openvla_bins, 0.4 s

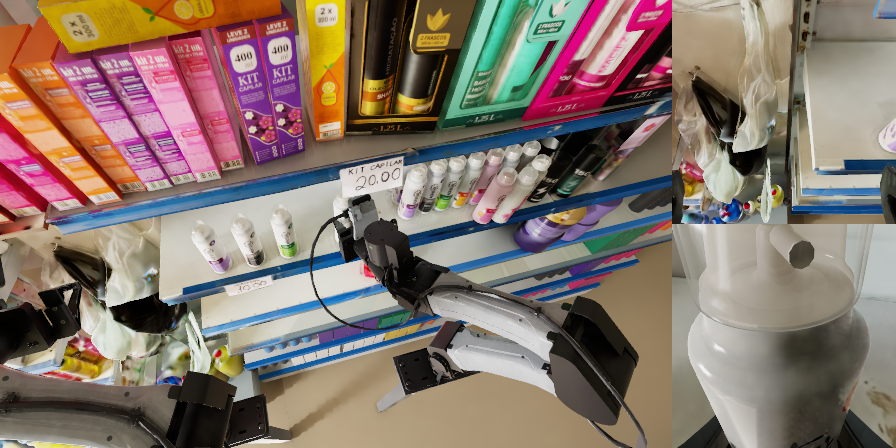R 21 -10 741, -45 -55 71, 88 -40 25, 44. L -426 106 472, -21 -36 91, 96 -23 13, 98. Camera 707, 0 -54 -84

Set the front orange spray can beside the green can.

101 135 122 130 150 160 0 128 128 128 128 128 128 255
